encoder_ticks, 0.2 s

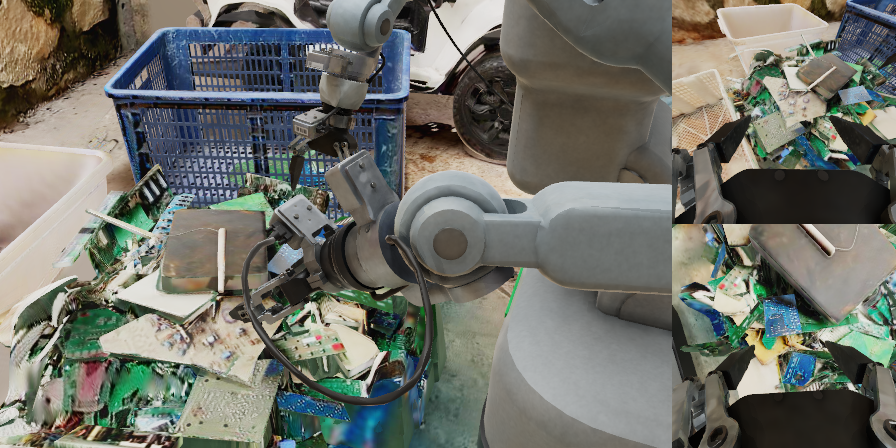R joints 30 49 -98 110 75 -33 -1, 383 -52 250, 12 36 -93, 96 -28 2, 97. L joints 122 -72 -71 -135 -25 30 34, 287 326 354, 75 -24 -61, -28 -96 4, 101. Camera -33 914 859, 31 -79 -53, -93 -37 0
2392,2609,929,3303,2901,1676,2040,97,3431,1227,1239,515,1766,2394,2435,101

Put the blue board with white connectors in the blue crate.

2429,2642,876,3290,2911,1718,2020,97,3431,1227,1239,515,1766,2394,2435,101
